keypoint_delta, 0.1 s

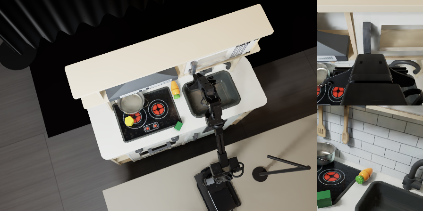R 136 1038 384, -24 58 78, 95 -2 31, 2. Camera 1425, 0 97 26, 100 0 0

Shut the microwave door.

R499502500484500494513499504
